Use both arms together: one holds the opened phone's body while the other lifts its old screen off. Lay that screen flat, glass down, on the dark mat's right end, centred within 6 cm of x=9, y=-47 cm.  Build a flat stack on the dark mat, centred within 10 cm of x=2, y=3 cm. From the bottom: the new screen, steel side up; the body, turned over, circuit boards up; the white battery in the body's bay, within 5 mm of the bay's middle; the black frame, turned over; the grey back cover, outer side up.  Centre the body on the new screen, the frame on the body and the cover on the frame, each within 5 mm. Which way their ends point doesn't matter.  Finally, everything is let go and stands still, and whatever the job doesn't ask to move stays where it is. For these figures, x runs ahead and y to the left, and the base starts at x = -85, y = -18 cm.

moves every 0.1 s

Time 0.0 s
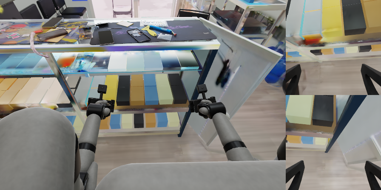C547 R582660383511568573598479505089e575604267 L441658380485567573598519503089e455604264

R499492498499497499500 L501493498499503501500
R500488492497494498500 L501486495498506502500
R499470487494487497500 L502470490495512503500
R498460482491481496500 L504462483492516505500
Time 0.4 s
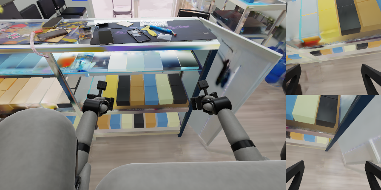C547 R581650381504571571596477518089e582601265 L443649378491569572597521492089e449602262

R499448481491477494500 L504451481492520507500
R500446478490476493500 L503447480491522507500
R500440481491476492500 L503445480491523507500
R500440481491476492500 L502441482492522508500
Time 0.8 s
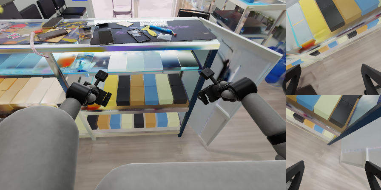C547 R579627373488579561582473551089e603586264 L447628370508577563588524460089e430590259

R500441479490476492500 L502442481492522508500
R501441479490476492500 L501442481491522508500
R503438482490477492500 L499441481491522508500
R502438482490477492500 L499440482492521509500
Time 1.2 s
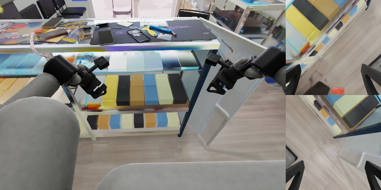C547 R577603365478588543557476579089e617560267 L450606362519586548569523431089e415566261

R497438482491477492500 L503441482493521508500
R493440480491477493500 L509442482493522507500
R487442478491476493500 L516444483493522508500
R483444477491476493500e497450499 L523446483493522508500e501440507
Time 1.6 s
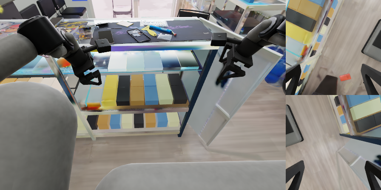C547 R571580357475594523525483595089e621536268 L457585354525592530542517411089e410542263

R480443478492476493500 L530447483493523507500e507451509
R480440480492477493500 L528443486494522507500
R483444484493479494500 L529443488495521507500
R479451482492479496500e486464506 L536448485494522506500
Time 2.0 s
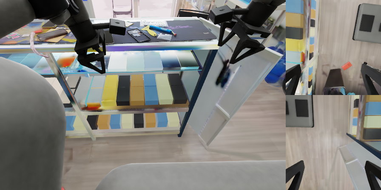C547 R563558348480598504491494599089e618524270 L469565347523597511511508401089e413527268

R486464487494485497500e486458498 L534452486494521505500e518469516
R492467492498491497500 L531454488494519505500e520463512
R497478499501496498500 L521464491496513504500
R499494498 L516473495499509502500
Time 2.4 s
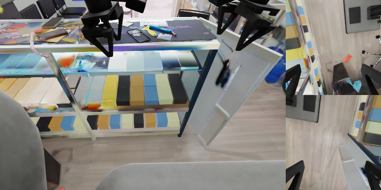C547 R560548346484599500479496598089e613512269 L480550343518598499488502401089e419516272

R502503498e497492496 L506489497499504501500
R503503498e497493496 L501497499
R502498501
R502495502
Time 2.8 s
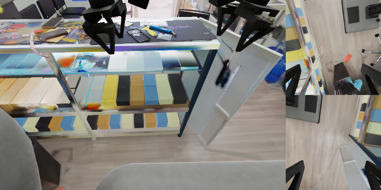C547 R560548346483599499479498598089e613511269 L481548343518598498486501401089e420514272

R502503499
R501503498
R501502499
hold
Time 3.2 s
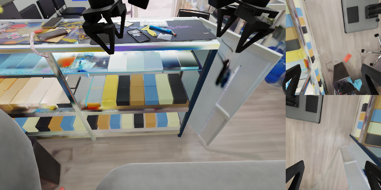C547 R560549345483599498479499598089e613511269 L481548342517598498486500401089e420514272

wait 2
B504502501
B509503501
B514505500
B517507500
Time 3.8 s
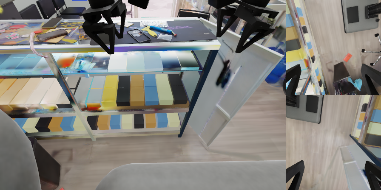C547 R560549346483598498480499598089e612511269 L481548345517598498484500401089e420513275

B518508500
B518508500
B518508500
B518508500
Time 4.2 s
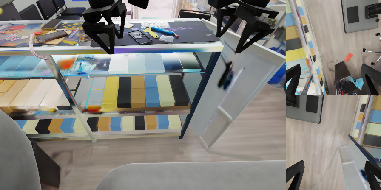C547 R560550347483598497480499598089e613511270 L481548345517598498485500401089e420514275

B518508500
B517508500
B517508500
B517508500
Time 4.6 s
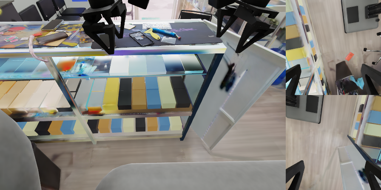C547 R560549342483598497480499598089e613511266 L481548340517598498485500401089e420513270

B518508500
B518508500
B518508500
B518508500
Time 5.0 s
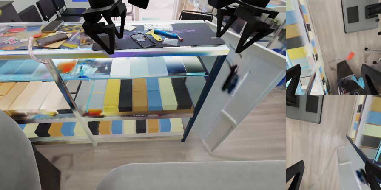C547 R560550347483598497479499598089e613512270 L480549344517598498485500401089e420514274

B518508499
B518508500
B518508500
B518508500
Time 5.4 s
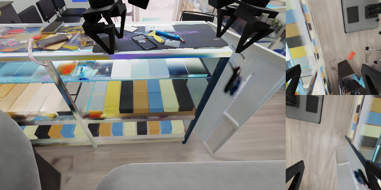C546 R559549346483598497481499598089e611511269 L480548345517598498484500401089e419514275

B517508500
B517508500
B517507500
B518507500
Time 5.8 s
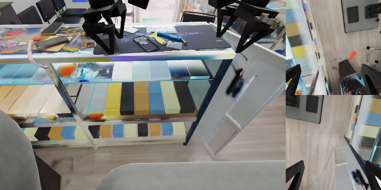C547 R560550347483598497478499598089e613512271 L481549344517598498486500401089e421515273

B518508500
B518508500
B518508500
B518508500
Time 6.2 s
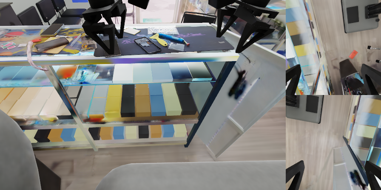C547 R563549348483598497479499598089e616511271 L484548345517598498485500401089e423513275

B518508500
B518508500
B518508500
B517508500
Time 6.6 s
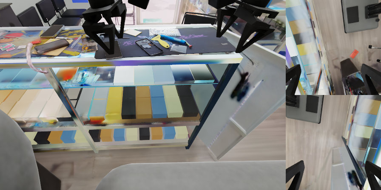C547 R559549341483598498481499598089e611511264 L480548340517598497483500401089e418513272

B517508500
B517508500
B518508500
B518508500
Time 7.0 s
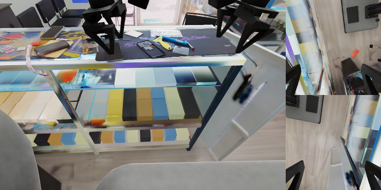C546 R559549347483598497480499598089e612511270 L480548345517598498485500401089e420514275

B518508500
B518508500
B518508500
B518508500
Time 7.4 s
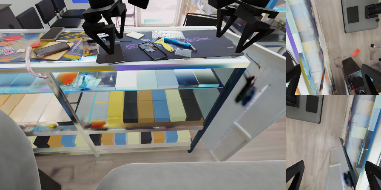C546 R564549348483598497480499598089e616511271 L484548346517598498485500401089e424513276

B518508500
B518508500
B517508500
B517508500
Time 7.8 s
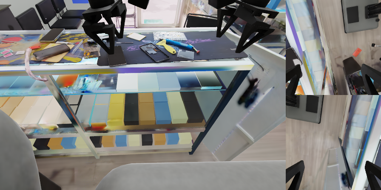C547 R558550348483598497481499598089e610512270 L479549346517598498484500401089e418514277

B517508500
B518507500
B518507500
B518508500
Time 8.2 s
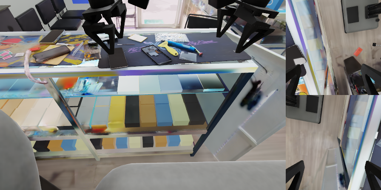C547 R559548344483598497479499598089e612510268 L479547342517598498485500401089e419512272

B518508500
B518508500
B518508500
B518508500
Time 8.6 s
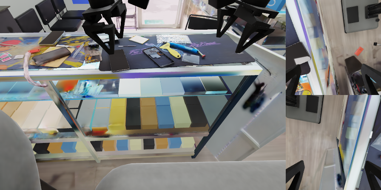C547 R562550345483598497480499598089e614512268 L483549343517598498484500401089e421514274

B517508500
B517508500
B517508500
B518508500
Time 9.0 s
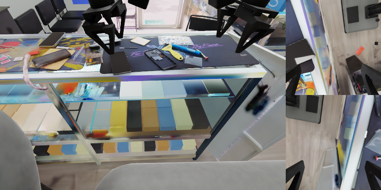C547 R559549347483598497479499598089e612511271 L480548344517598498485500401089e420514274

B518508500
B518508500
B518508500
B518508500
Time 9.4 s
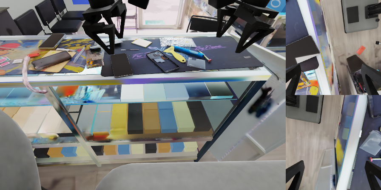C547 R560549348483598498481499598089e611510271 L480548347517598497484500401089e419513278

B518508500
B518508500
B518508500
B517508500
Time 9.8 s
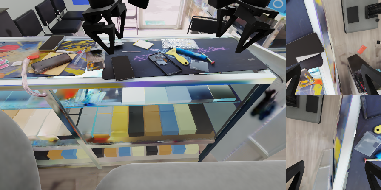C547 R560546347483598497481499598089e612508269 L481545345517598497484500401089e419511276

B517508500
B517508500
B518508500
B518508500
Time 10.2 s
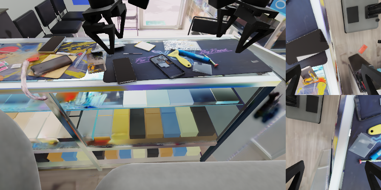C547 R560551345483598497480499598089e612512268 L480550343517598498484500401089e419515274

B518508500
B518507500
B518507500
B518507500
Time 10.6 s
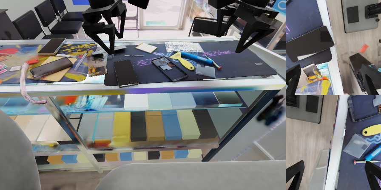C546 R559549346483598498481499598089e611510268 L480548344517598497484500401089e419513275

B518508500
B517508500
B517508500
B517508500
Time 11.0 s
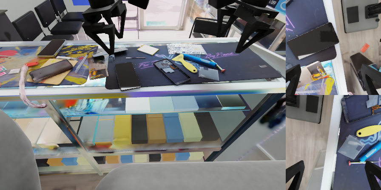C547 R561550346483598498481499598089e613512269 L482549345517598497484500401089e420514276

B518508500
B518508500
B518508500
B518508500
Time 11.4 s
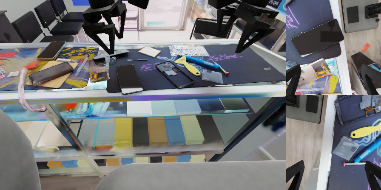C547 R561548345483598497480499598089e613510268 L482547344517598498484500401089e421513274

B518508500
B518508500
B518508500
B518508500
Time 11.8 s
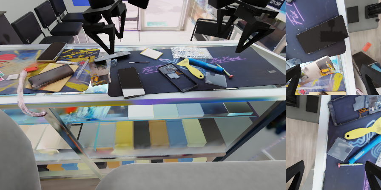C547 R562548343483598498481499598089e613509266 L483546342517598497483500401089e421512273

B517508500
B517508500
B517508500
B518508500
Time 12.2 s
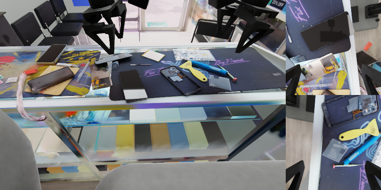C547 R559544348483598497480499598089e612505271 L480543346517598498485500401089e419508276

B518508500
B518508500
B518508500
B518508500
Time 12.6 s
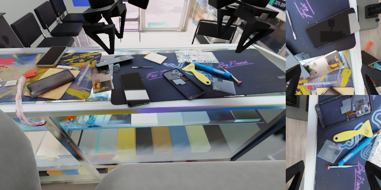C547 R559549347483598498481499598089e611511269 L480548345517598497484500401089e418513276

B518508500
B518508500
B518508500
B517508500
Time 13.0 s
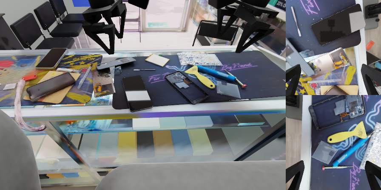C547 R560549346483598497480499598089e613511269 L481548344517598498485500401089e420513274

B517508500
B517508500
B513506500
B509504500
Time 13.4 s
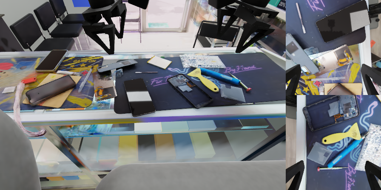C547 R561551344483598497480499598089e614513267 L482550342517598498484500401089e421515272

B505502500
hold
hold
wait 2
R498501500500500504500 L502503497500504500500
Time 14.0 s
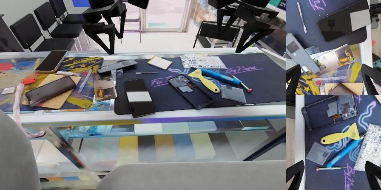C547 R562551342482598497480499598089e615513265 L484550341517598497483500401089e422516272

R497501500500501507500 L504505495501508501500
R496502501499502514500 L508511489502516502500
R494504501498503520500 L511516484502522503500e499492490
R494507501497505524500e505499486 L511520482502526503500e499490488
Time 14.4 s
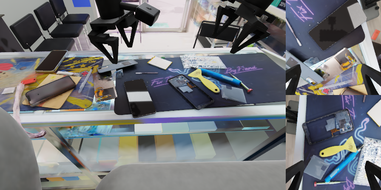C547 R558551342460592496482496598089e616514262 L489557335513599494457500410089e422516271

R493507500497505526500e504500486 L511516483504526503500
R493505500497505526500 L512513485505527503500
R493504501497504526500 L514518482504528503500
R493507501497504526500 L513522481503527503500e502497498
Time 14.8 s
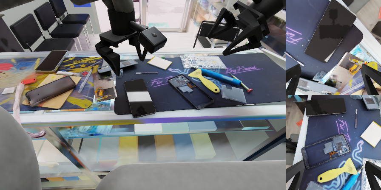C547 R553552342429570495488495599089e618515258 L494563328507600495426502433089e421516270

R493508500497505527500 L514523480503528503500e504494499
R493509499496505527500 L514516484504528503500
R494508500496504526500 L514513488505526502500
R494507501497504524500 L513520486503522502500
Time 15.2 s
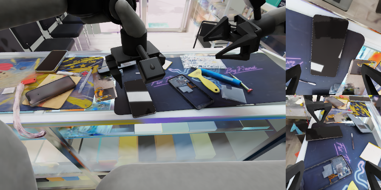C547 R549554341408538496494496600089e620518256 L498570322500600499407500464089e422516270

R493506501497504523500 L511526487501517501500e506498504
R496505500497503517500 L507523493500509500500e507493501
R498506500498502511500 L502514501502503500500
R499503501499501505500 L502505506503501499500
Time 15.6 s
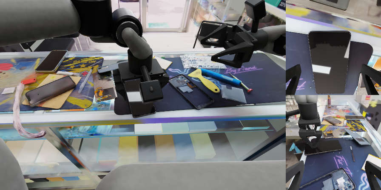C547 R547555341402518498498498600089e620522257 L501579319499600499403499475089e424516272

R500502501 L501505502
L501504500e504493499
L501503500e504492498
L501497502
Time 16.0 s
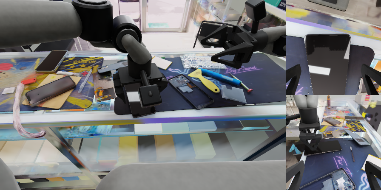C547 R547555341402517499498499600089e620522257 L500582318499600498403499476089e425515271

L502496503
L501498502
L501498502
L501498502
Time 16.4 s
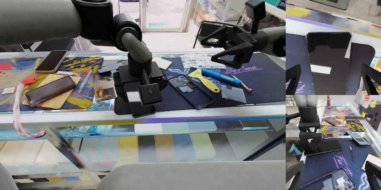C547 R547555341402517499499499600089e620522257 L500581319500600499403499476089e425514271

hold
hold
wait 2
L501503500
L501506500
